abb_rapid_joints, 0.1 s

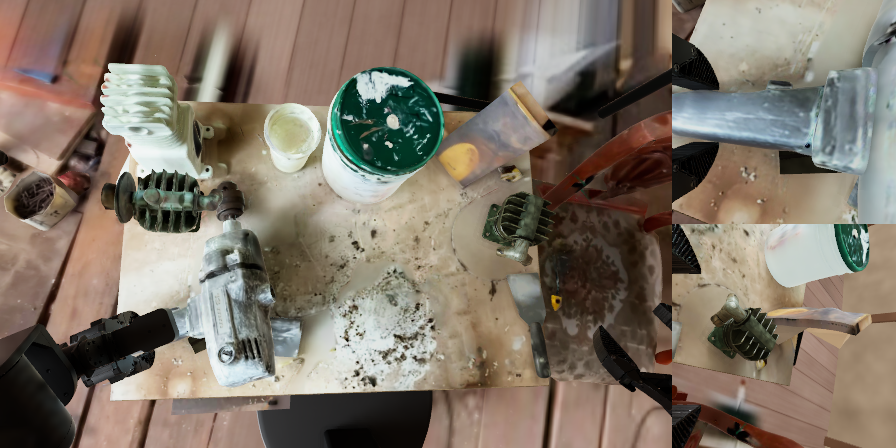R joints 59 -8 -46 -160 -28 45 32, 258 -322 234, 77 25 -59, 29 -96 -3, 105. L joints -34 98 -79 -120 25 30 -27, 218 453 38, 4 -9 -99, -93 -37 -1, 48. Camera 288 199 859, 17 -12 -98, -1 -99 12
T_ROB_R: MoveAbsJ [59.1,-7.9,-46.2,-160.0,-28.3,44.9,32.2], vmax, fine, tool0;
T_ROB_R: g_MoveTo 105.2;
T_ROB_L: MoveAbsJ [-33.9,97.7,-79.1,-119.8,25.1,30.0,-26.9], vmax, fine, tool0;
T_ROB_L: g_MoveTo 47.9;

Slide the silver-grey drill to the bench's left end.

T_ROB_L: MoveAbsJ [-33.8,98.6,-79.7,-118.0,25.7,28.2,-26.9], vmax, fine, tool0;
T_ROB_L: g_MoveTo 7.4;
